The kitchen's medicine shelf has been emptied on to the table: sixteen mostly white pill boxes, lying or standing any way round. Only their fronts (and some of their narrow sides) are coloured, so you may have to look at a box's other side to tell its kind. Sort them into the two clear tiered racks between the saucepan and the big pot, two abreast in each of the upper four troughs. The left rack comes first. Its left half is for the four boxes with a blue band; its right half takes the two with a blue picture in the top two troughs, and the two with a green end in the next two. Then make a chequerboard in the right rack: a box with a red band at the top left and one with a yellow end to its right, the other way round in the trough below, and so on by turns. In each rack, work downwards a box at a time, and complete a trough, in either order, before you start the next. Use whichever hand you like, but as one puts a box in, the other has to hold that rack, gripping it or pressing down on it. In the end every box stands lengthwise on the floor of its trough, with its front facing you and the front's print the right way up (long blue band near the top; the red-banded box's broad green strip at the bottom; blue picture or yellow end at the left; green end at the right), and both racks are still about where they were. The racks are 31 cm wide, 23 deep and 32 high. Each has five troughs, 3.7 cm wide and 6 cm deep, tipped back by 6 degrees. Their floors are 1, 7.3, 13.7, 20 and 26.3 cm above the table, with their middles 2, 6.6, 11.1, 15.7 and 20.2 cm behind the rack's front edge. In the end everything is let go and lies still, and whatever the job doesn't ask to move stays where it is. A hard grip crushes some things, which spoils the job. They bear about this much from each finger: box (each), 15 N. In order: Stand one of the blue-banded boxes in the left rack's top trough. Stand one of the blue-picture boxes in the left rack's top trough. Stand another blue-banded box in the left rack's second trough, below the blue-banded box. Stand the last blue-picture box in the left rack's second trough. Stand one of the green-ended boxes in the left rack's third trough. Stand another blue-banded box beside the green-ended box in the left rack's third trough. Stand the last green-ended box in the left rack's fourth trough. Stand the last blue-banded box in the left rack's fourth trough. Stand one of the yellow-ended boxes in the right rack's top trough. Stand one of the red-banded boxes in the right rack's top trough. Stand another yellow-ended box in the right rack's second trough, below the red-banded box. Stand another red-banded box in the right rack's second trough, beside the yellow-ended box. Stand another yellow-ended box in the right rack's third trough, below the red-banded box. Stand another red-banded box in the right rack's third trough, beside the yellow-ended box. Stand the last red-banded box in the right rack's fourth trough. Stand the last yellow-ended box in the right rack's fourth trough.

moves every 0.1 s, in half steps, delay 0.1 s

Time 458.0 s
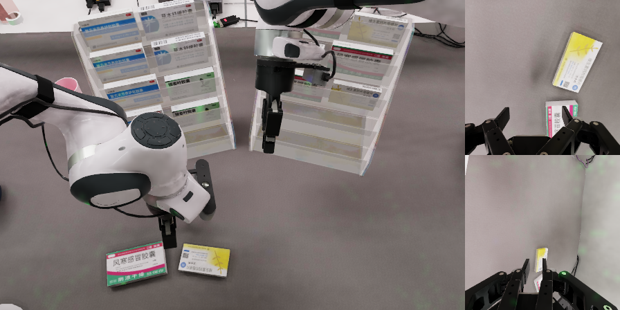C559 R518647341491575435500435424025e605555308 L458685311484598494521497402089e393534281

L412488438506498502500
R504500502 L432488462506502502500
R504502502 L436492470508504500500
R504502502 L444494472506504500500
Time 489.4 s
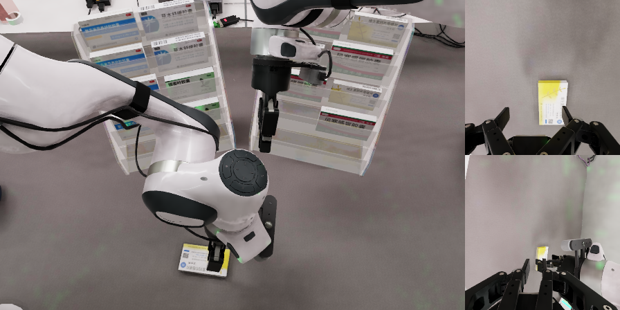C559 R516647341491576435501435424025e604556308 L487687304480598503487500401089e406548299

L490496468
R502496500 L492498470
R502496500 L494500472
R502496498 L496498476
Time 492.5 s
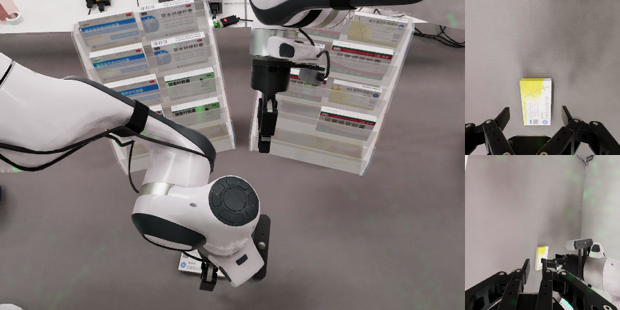C559 R516647341491576435500435424025e604556308 L485689297481598503487500401078e407547297

L500536504
L500536504
L502532504
L502530504
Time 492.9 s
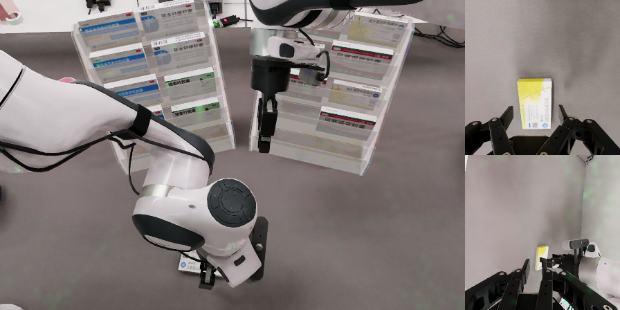C559 R516647341491576436500435424025e604556308 L484693297481598502486499401079e408548298

L502530504
L502530504
L502532504
L504528504
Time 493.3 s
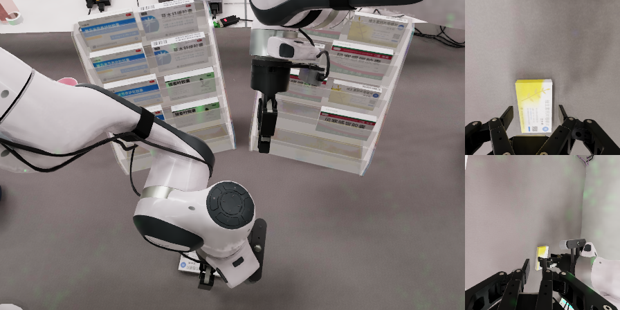C559 R515647341491576436500435424025e604556308 L483695297481598502486499401079e409549299

L504522504
L506516504
L506512506
L508510506
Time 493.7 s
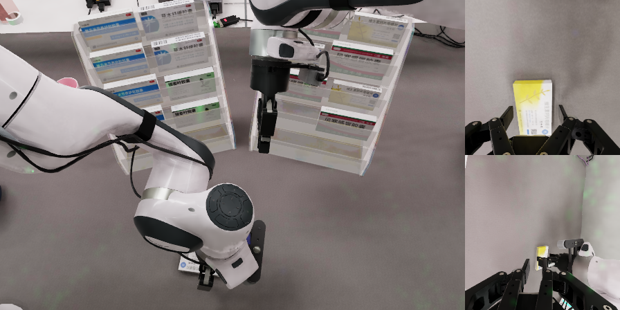C559 R515647341491576436500435424025e604556308 L483697296481598502486499401079e410550300

L508510506
L506510504
L506508502
L506506502
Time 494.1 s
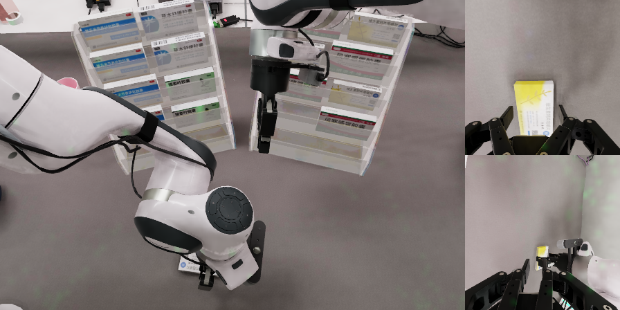C559 R515647341491576436500435424025e604556308 L483698297481598503486501401079e410551300

L506502502
hold
hold
hold
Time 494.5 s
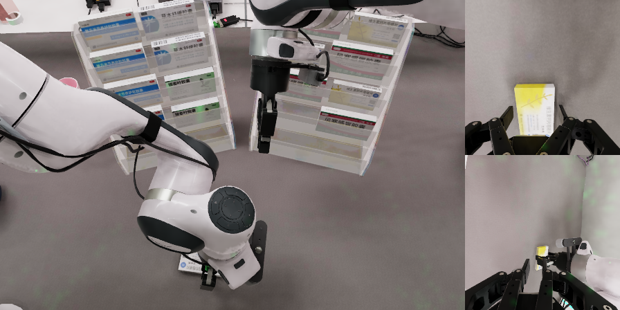C559 R515647341491576436500435424025e604556308 L484699297481598503486500401079e411552301

hold
L496498500
L496498500
L496498500
L496498500
L496498500
L496498500
L496498500
L496498502
L496498502
L496498502
L496498500
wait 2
R500500500500500500525 L498498500500500500477
R500500500500500500525 L498498500500500500477
R500500500500500500524 L498498500500500500479
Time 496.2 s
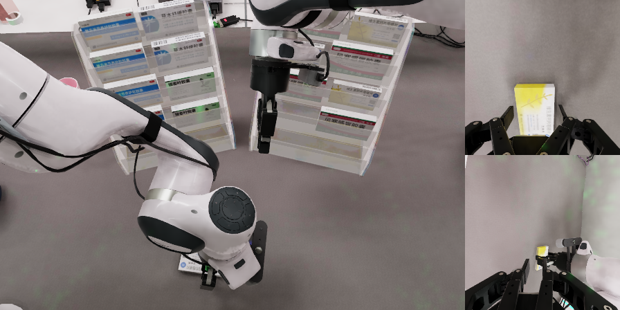C559 R515647341491576435500435424038e604556308 L484699297481598503486500401059e411552301

R500500500500500500511
hold
hold
hold
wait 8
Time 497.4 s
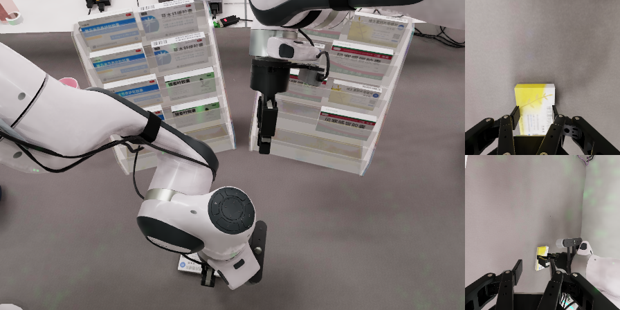C559 R515647341491576435500435424050e604556308 L484698297481598504486501401056e410551300

L500484500500506500500
L500466500500510500500
L500460502502526498500
L500456502502540498500
L498458506502548498500
L498460510504554500500
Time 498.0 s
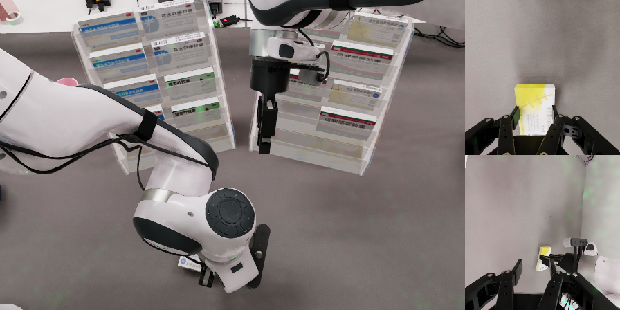C559 R515647341491576435500435424050e604556308 L485693297483598507471502404056e408548298

L502460516506556500500
L506460520506556500500
L512458524508556502500
L516456528508556502500
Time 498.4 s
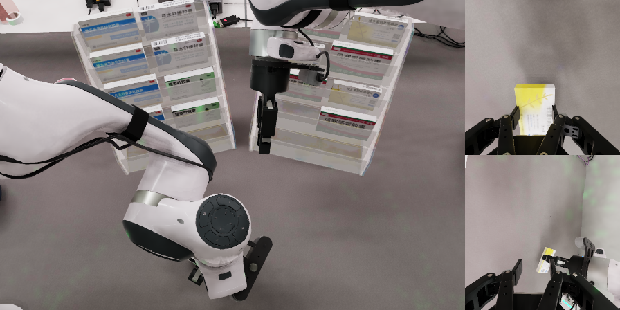C559 R515647341491576435500435424050e604556308 L485688298485598514449504414056e406544294

L520458532508554502500
L522458534508554504500
L524462536508554504500
L528462538508556506500
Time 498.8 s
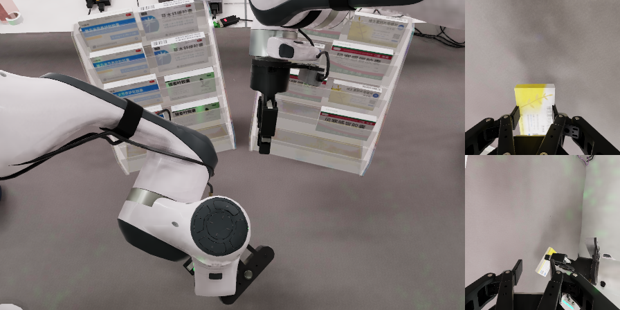C559 R515647341491576435500435424050e604556308 L487682302488597521428506431056e403542292

L530466538510556506500
L532468536510554508500
L532470534510554508500
L532472532510554508500
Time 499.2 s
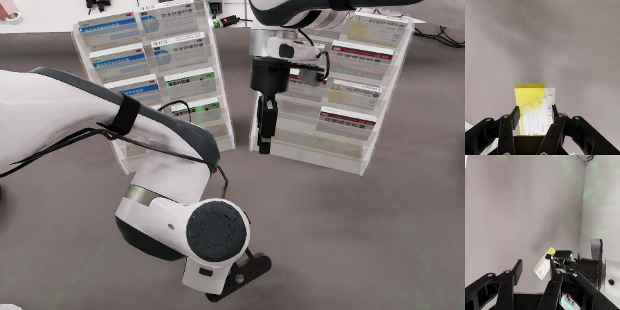C559 R515647341491576435500435424050e604556308 L490678307492595529411506454056e402541290

L532474532510552510500
L532476532510552510500
L534476532512552512500
L534476532512552512500
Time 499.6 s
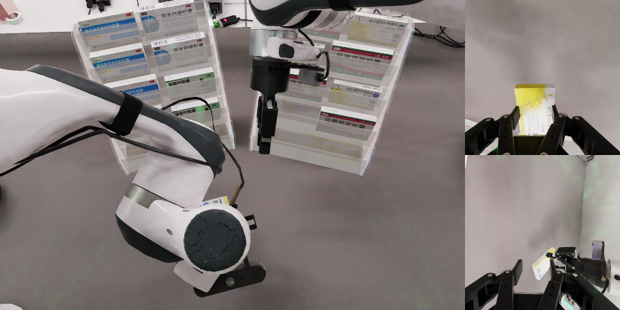C559 R515647341491576435500435424050e604556308 L493675311495593537402502482056e402540289

L534476532512552512500
L534478530512552514500
L534478530512552514500
L534478530514550516500
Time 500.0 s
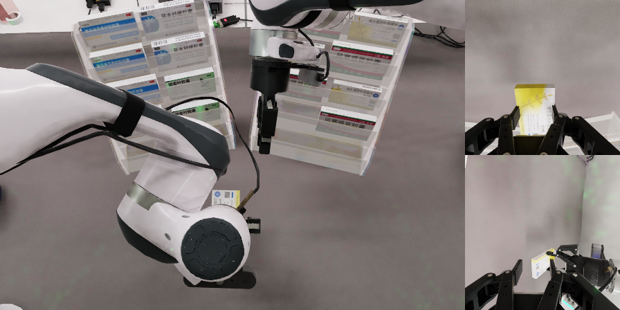C559 R515647341491576435500435424050e604556308 L495673314499590543400496505056e402540289

L534476530514550516500
L536476530514550518500
L536478528516550518500
L536478528516548518500
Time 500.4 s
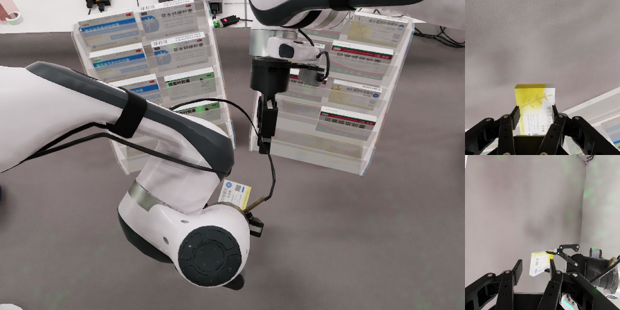C559 R515647341491576435500435424050e604556308 L498671318502587549405486529056e402540289

L536478526516548520500
L536478526516548522500
L538478526518546522500
L538478526518546522500
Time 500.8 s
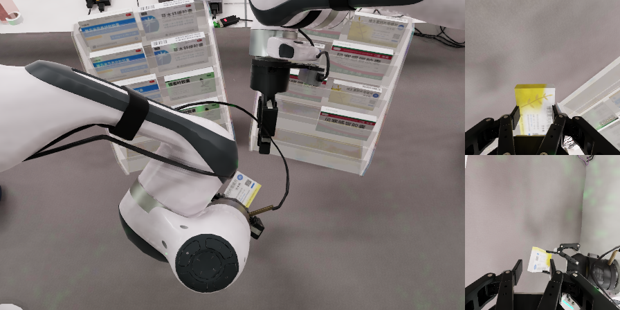C559 R515647341491576435500435424050e604556308 L500668322506583556419471551056e402540289

L538480526518546524500
L536482526518546524500
L536482528518544526500
L534484528518544526500
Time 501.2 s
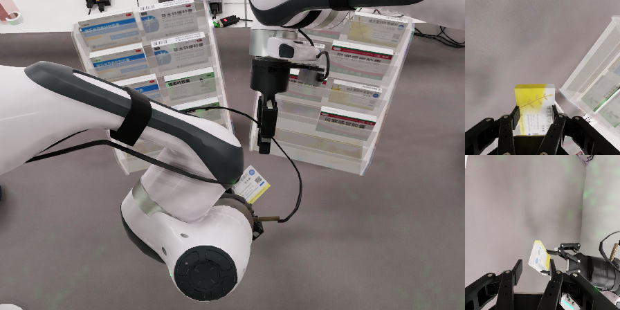C559 R515647341491576435500435424050e604556308 L503665325510578562437457564056e403540289

L534482530520544526500e516506498
L534482532520542526500
L534478532520542528500
L532474534522542528500
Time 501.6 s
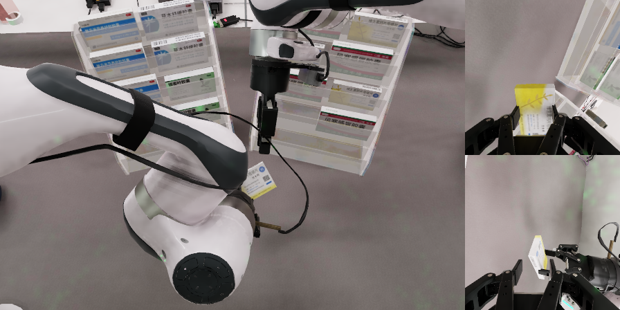C559 R515647341491576435500435424050e604556308 L506663329513573567459443571056e403540289

L530472532522540530500
L526472530524540530500
L524474526524538530500
L522476524524538530500
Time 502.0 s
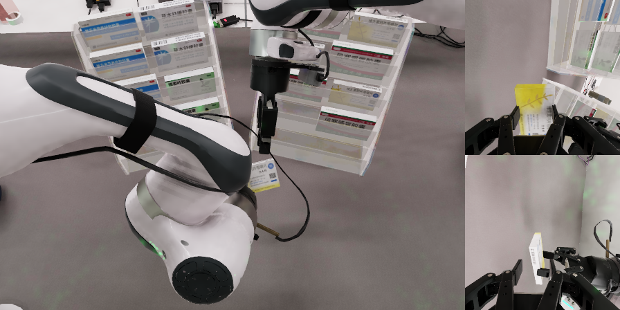C559 R515647341491576435500435424050e604556308 L508659332516568571483431570056e404540288

L518472526518528524500
L514470528514520516500
L512470528510512510500
L512472528506508506500
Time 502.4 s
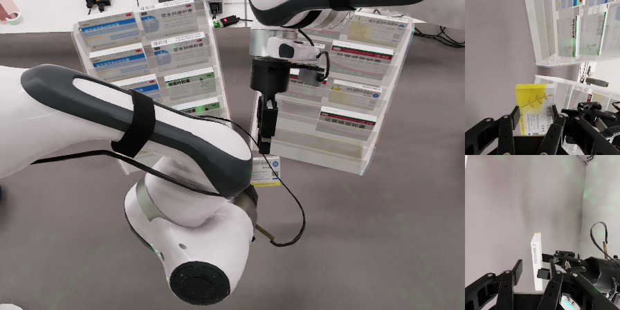C559 R515647341491576435500435424050e604556308 L508656335518564575498425566056e403539287

L512476524502506502500
L514480522
L514482522
L514484520
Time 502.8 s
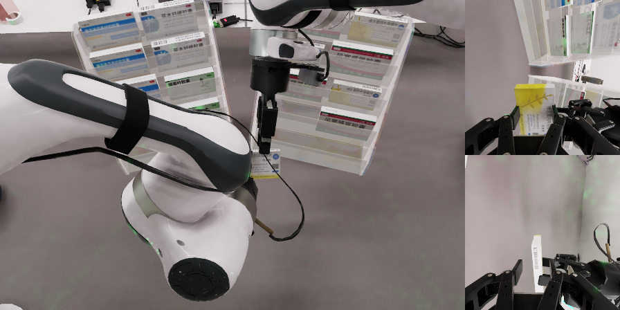C559 R515647341491576435500435424050e604556308 L509652337518562576499423563056e403538285

L512488520
L512492514
L510496510496504502500
L510500508494504502500
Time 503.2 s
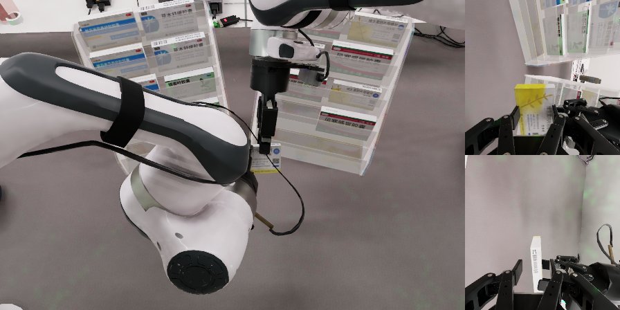C559 R515647341491576435500435424050e604556308 L509651339518562577499422563056e402538285

L512500506494502502500
L510500506494502500500
L510500506494502500500
L508502506
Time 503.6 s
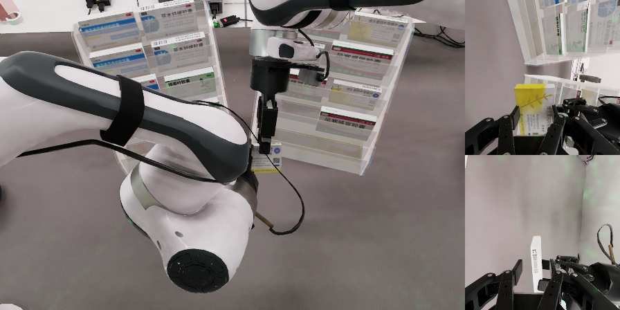C559 R515647341491576435500435424050e604556308 L510650339519562576500422563056e402538285

L504504504
L502504500
L502504498
L502504496
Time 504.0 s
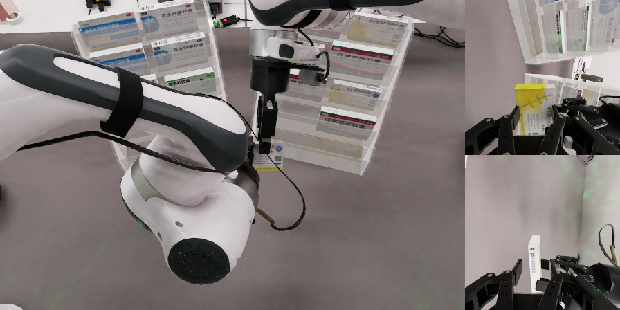C559 R515647341491576435500435424050e604556308 L510650340519563575500424564056e402538285

L502504498
L502504498
L502504498
L502504498
L502504498
L502504498
L502504498
L502504498
L502504498
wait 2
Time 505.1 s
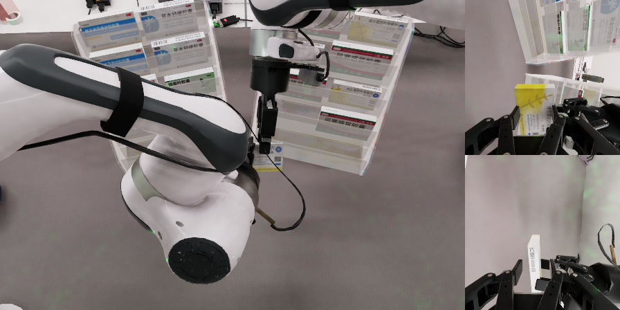C559 R515647341491576435500435424050e604556308 L510651340519564575500424565056e402538285

hold
hold
hold
hold
R500500500500500500463
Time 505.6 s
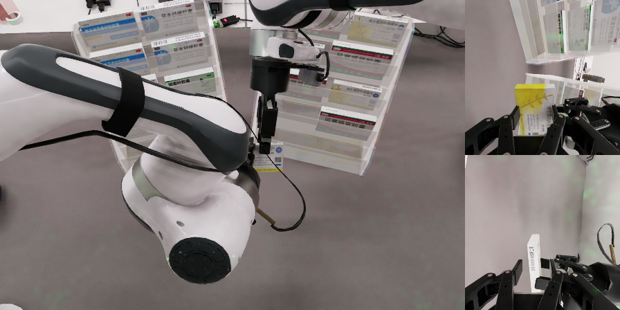C559 R515647341491576435500435424050e604556308 L510651340519564575500424565056e402538285

R500500502500500500463
R500500500500500500465
R500500500500500500480
R500500502500500500495
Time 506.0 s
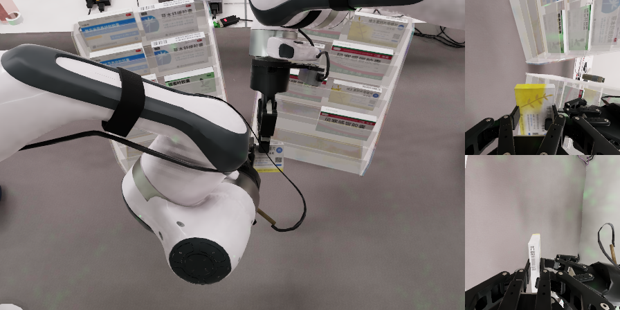C559 R515647341491576435500435424014e604556308 L510651340519564575500424565056e402538285

hold
hold
hold
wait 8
L500500500500500500533
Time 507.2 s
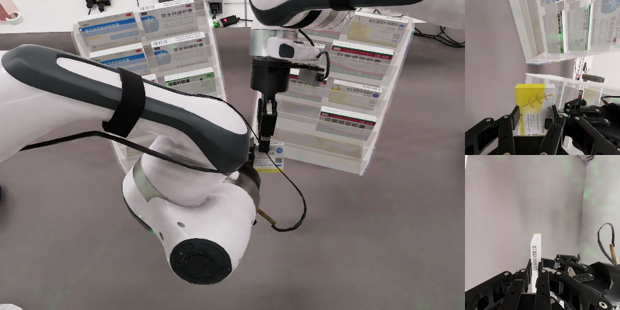C559 R515647341491576435500435424013e604556308 L510651340519564575500424565056e402538285

L500500500500500500533
L500500500500500500531
L500500498500500500517
hold
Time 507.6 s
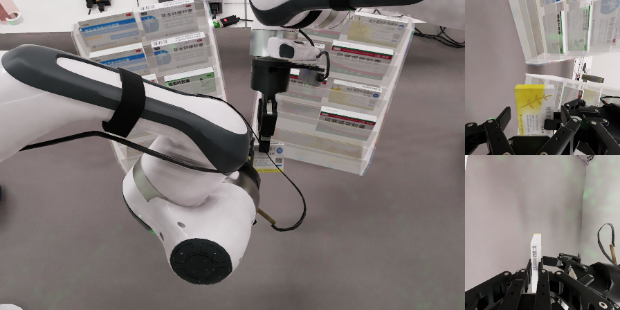C559 R515647341491576435500435424013e604557308 L510651340519564575500424565089e402538285

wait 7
L496490490
L494482478
R508512520508502498500 L490474470498498498500
R516522540514504496500 L484466468498496496500
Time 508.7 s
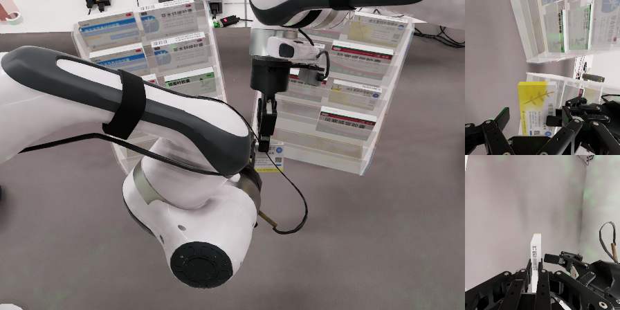C559 R515647342491576436500435424013e604557308 L511651338519564574500424565089e402538285

R528522560528506492500 L478468482492488484500
R538514570538510490500 L474476496488480474500
R544504568546512488500 L472492512482472466500
R550492560550514488500 L472508524478470464500
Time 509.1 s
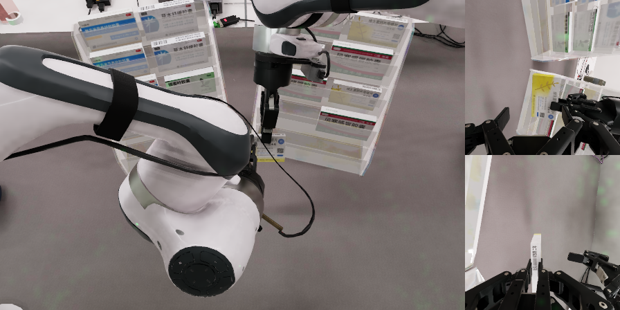C559 R518651353491585448497447415013e605555307 L511648335520566572488429569089e401537282

R558484552552516486500 L474518530476468464500
R564480548552516486500 L478524532474468464500
R568480548552516488500 L484530532472466464500
R568484548552518490500 L488534530470466462500
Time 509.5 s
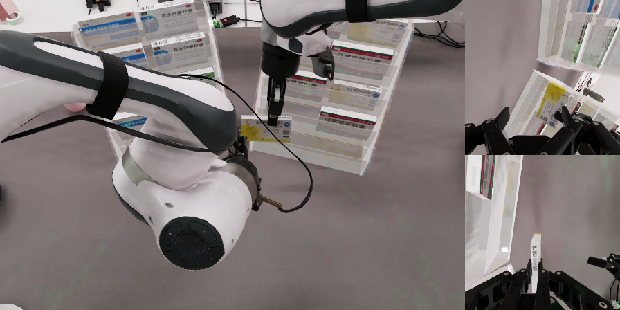C559 R523649364493596471489471405013e608548301 L509650340521570569465440572089e399537284

R568488550552518490500 L494538530470466464500
R568490548552518492500 L498536532468466464500
R568492548550518494500 L504536534468464464500
R566494548550518494500 L506534534468464464500
